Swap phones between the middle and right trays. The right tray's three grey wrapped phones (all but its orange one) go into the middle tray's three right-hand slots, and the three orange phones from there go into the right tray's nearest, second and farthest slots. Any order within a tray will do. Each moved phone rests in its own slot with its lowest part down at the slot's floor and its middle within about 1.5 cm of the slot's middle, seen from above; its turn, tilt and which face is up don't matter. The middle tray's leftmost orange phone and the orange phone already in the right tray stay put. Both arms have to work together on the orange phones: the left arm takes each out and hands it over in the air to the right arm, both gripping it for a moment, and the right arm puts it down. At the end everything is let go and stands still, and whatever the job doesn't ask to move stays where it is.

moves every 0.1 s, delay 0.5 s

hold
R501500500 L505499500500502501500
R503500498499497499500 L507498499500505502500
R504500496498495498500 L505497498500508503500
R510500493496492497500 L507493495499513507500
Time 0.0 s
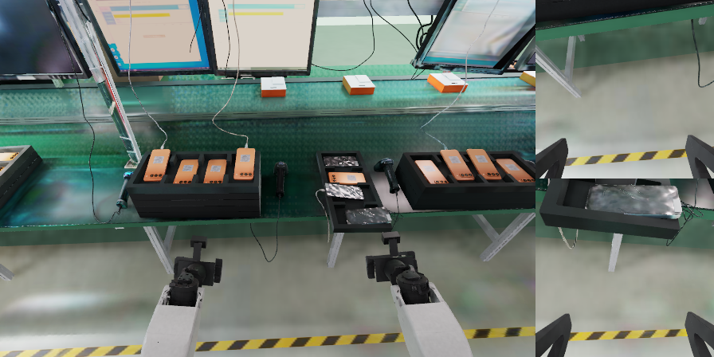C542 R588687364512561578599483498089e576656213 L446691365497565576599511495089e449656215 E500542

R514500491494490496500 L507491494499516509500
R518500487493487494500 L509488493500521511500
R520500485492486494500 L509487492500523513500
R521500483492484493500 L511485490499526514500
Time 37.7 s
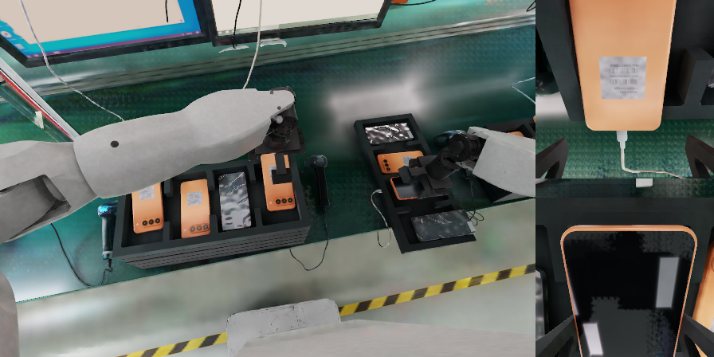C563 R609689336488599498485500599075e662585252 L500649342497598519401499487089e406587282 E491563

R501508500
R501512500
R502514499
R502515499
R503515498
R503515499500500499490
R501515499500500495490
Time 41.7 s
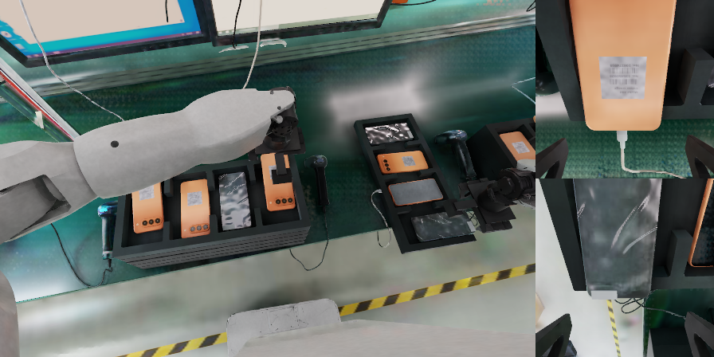C563 R638680310517598503487499599089e673558238 L500649342497598519401499487089e406587282 E491563

R501502498
R501502498
R500502498
R500502498
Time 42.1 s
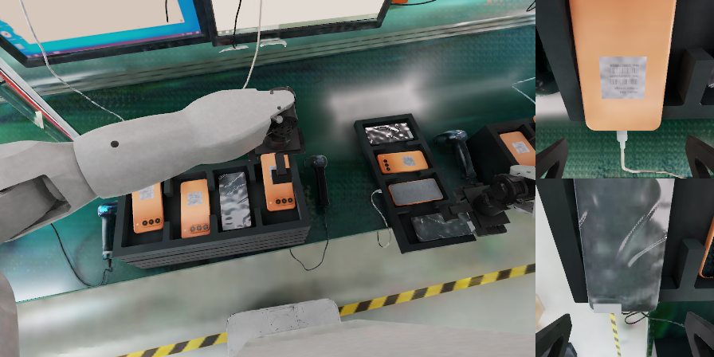C563 R637683310517599503487499599089e673560238 L500649342497598519401499487089e406587282 E491563

hold
hold
hold
hold
R501502499500501501500 L502502500
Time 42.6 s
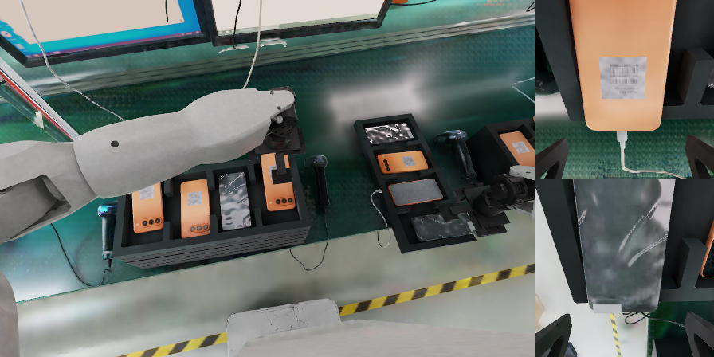C563 R637684310517598503487499599089e673560238 L500649342497598519401499487089e406587282 E491563

R502505497499501502500 L505505500500501500500
R503510497 L505510500
R501513498 L503513499
R499515499 L500516498
R496516499 L499518498
R497516499 L500517498
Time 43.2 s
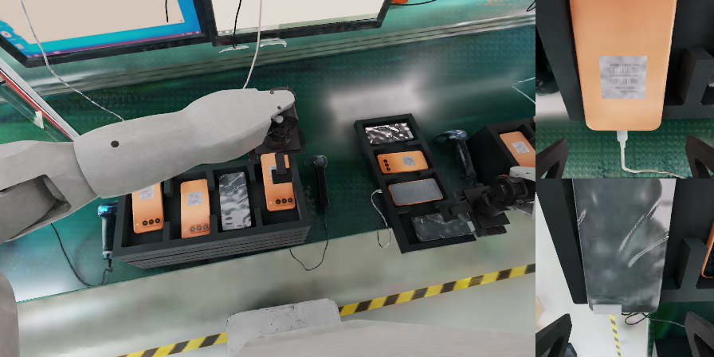C563 R638684309516599503488499599089e673560238 L501649343497598520401499487089e407587282 E491563

R498515500 L501517498
R498511500 L501513498e504514494
R497508500 L500510498e503514494
R498504500 L500508495
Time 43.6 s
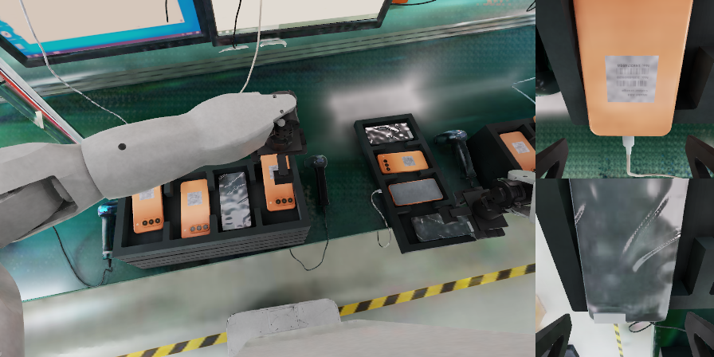C563 R639689309516599502488500599089e672563238 L502654343497598521401500487089e408589282 E491563

L500503497
hold
hold
R499501500500500500460 L500500500500500501460
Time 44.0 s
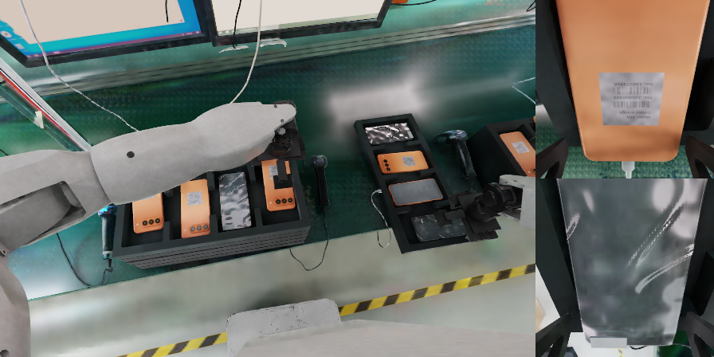C563 R639694309516599502488500599089e671566239 L502659343497598520401500487089e409592281 E491563

R499501500500500500460 L500501500500500501460
R500501500500500500460 L501500500500500500460
R500501500500500500460 L501500500500500499460
R499501499500500500460 L501500500500500499460
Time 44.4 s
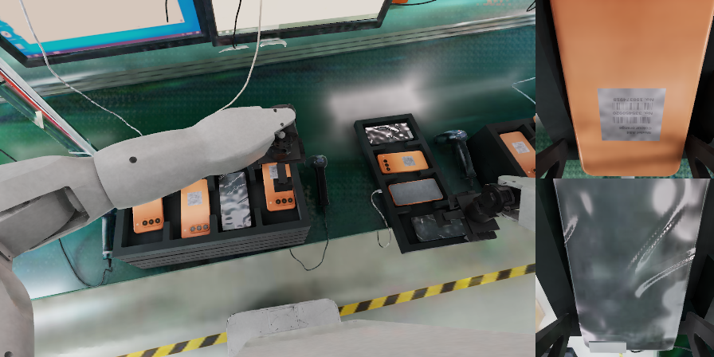C563 R639694309516599502488500599089e671567239 L502660342497598520401500487089e409594280 E491563

hold
hold
hold
R499500500 L500500499
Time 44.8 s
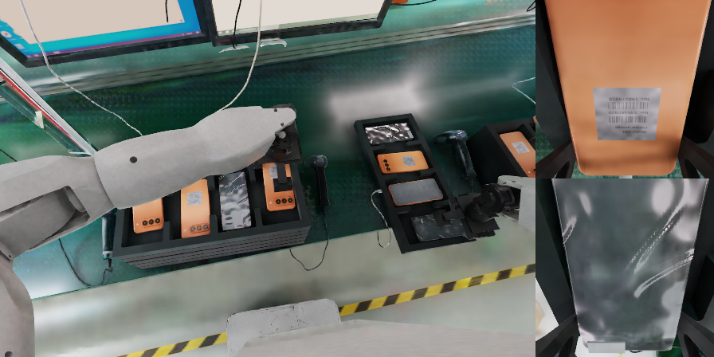C563 R639694309516599502488500599075e671567239 L501660342496598520401498487075e409593280 E491563

R498500501 L499500498
R496495502 L497495497
R495491504 L497490495
R495480504 L499480496
R498472503 L498472499
R499466503 L497465503
R503464505 L496465503500499499490
R494469508500497500490 L491473497496495494490
R485474510500493500490 L487480492493492489490
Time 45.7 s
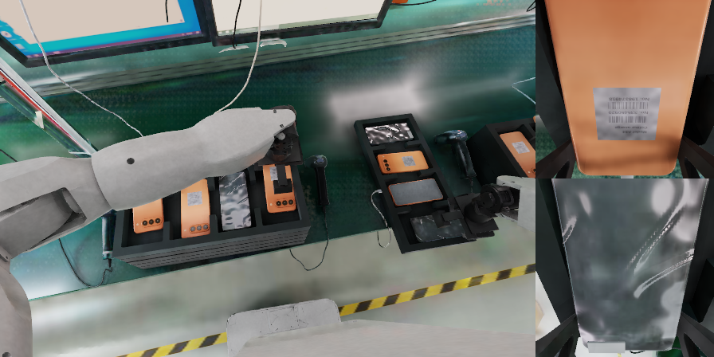C563 R637693308516599502487500599075e672565239 L502658339498598518401500488075e408592280 E491563

R470476514500488501490 L479486486488488484490
R456477514499484503490 L475491481485485480490e463500467
R442475517498480504490 L473495477483483478490e460503459
R436472520498477505490 L471494476483483477490
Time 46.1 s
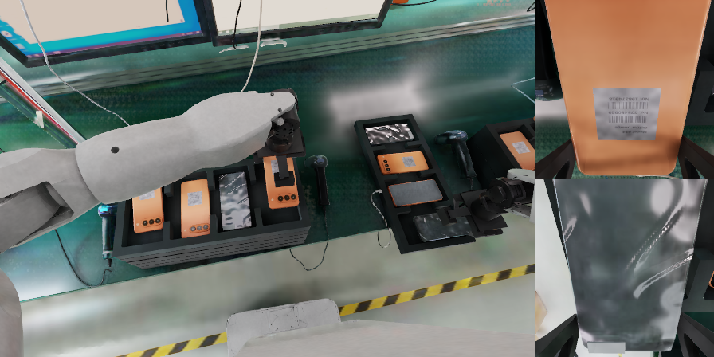C563 R636682307516599500486502599075e673560238 L503646339502599516401504486075e404589279 E491563

R431470521499476505490 L473493477483483476490
R430469522499475505490 L473494475482483477490
R430470521498475505490 L474495475482484477490
R429470521498475505490 L475493475483484476490
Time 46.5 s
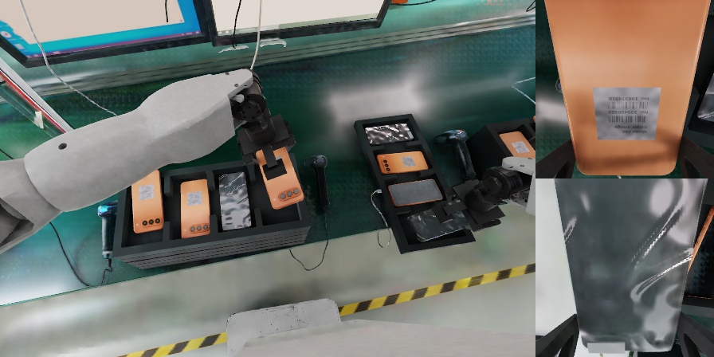C563 R622675310515599499466506594075e672562241 L497640333529596500410528465075e393589269 E491563

R429469521499475504490e472542533 L475492475483484476490
R429468521499475505490e467541537 L475493474482484476490
R427470519498475505490 L475493474482485476490
R425470518497474504490e457531548 L476493474483485476490
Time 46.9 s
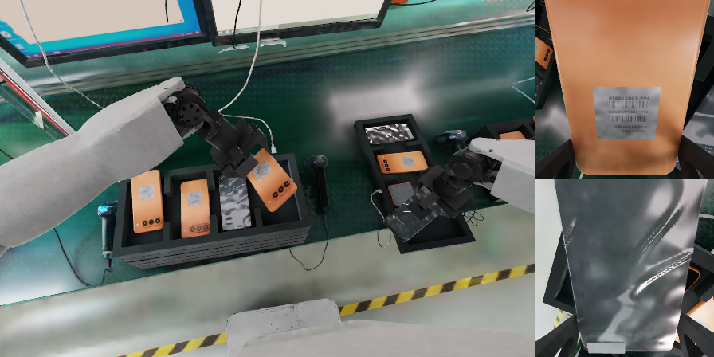C563 R600666315510599498439508579075e667572247 L490635325559580491432543441075e381590254 E491563

R422472519498475504490e452525553 L477492474483485476490
R420472521499475505490e447519557 L477491474483485475490
R417476519499476505490e443515557 L479492477485487478490
R415481517499477504490e438510557 L481494479486488481490
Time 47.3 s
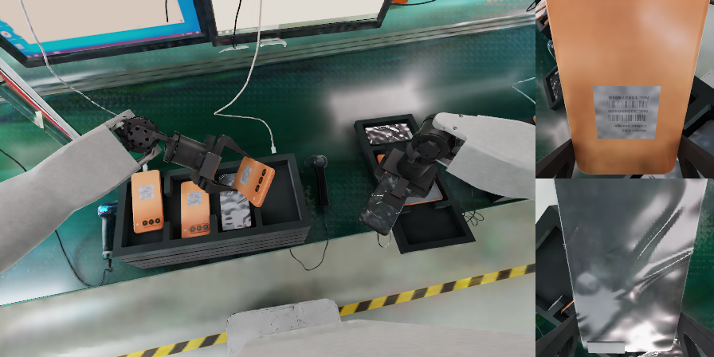C563 R572655321506600496414507551075e656588261 L481630316588547493470544415075e371588233 E491563

R414486515499478503490e435507555 L488495484491492487490e495495476
R412489513499479503490e431503554 L493496489495496491490e498498484
R414491512499480503490e432498550 L497498493497499496490
R417491511499481503490e432493547 L500498496
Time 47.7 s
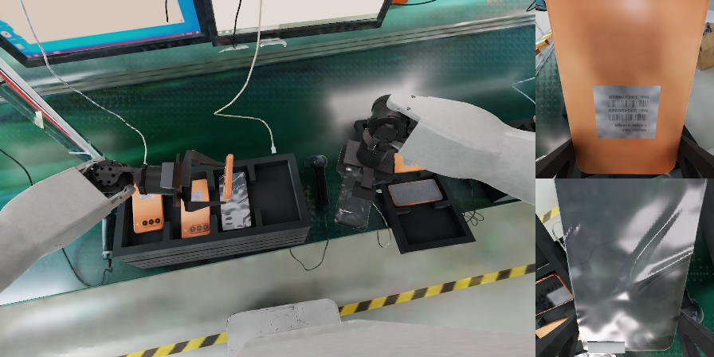C563 R547650325503600493403505524075e640596277 L473626308599513507503527404075e365585217 E491563

R431493510499485503490e443488539 L501498497
R444495510500488502490e454485532 L501496498
R467500509501493502490 L501497498
R485506507501497502490 L501497499
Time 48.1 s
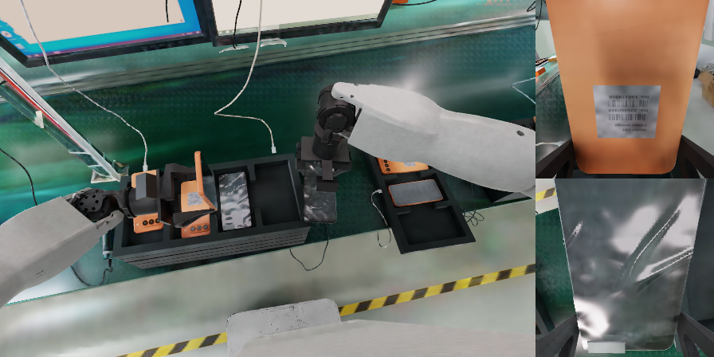C563 R522649328502599490400502502075e621598292 L469625304599501516515517403075e363583209 E491563

R500512507e500487507 L501498500
R503515505e502484509
R503507504
R499493511
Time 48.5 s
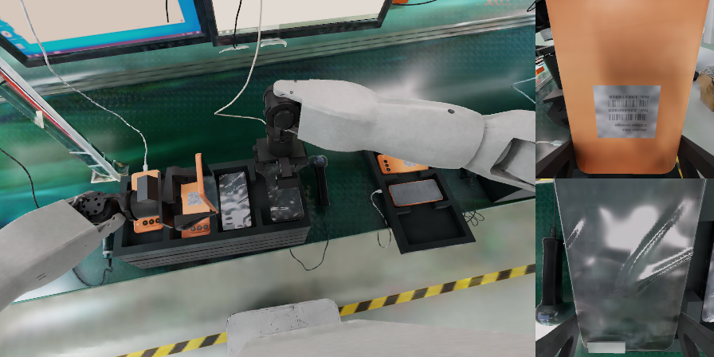C563 R500650328501599489401499485075e605596303 L469625303599501515515516402075e363583209 E491563

R499492510
R500495506e501490505
R500496504e501490505
R500493506
